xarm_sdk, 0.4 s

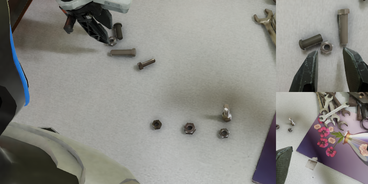R 164 -273 193, 74 34 -58, 41 -91 -2, 82. L 342 132 36, 4 -26 -96, -99 -17 1, 24. Camera -64 -220 701, 40 33 -85, 38 -91 -17
right.set_servo_cartesian([163.9, -273.2, 193.4, -177.8, -54.6, 22.4])
right.set_gripper_position(850)
left.set_servo_cartesian([341.6, 131.6, 36.1, 179.4, -15.2, -80.0])
left.set_gripper_position(251)

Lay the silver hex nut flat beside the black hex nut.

right.set_servo_cartesian([163.9, -273.2, 193.5, -177.9, -54.6, 22.4])
left.set_servo_cartesian([343.4, 134.7, 35.6, 179.8, -15.0, -79.6])
left.set_gripper_position(255)
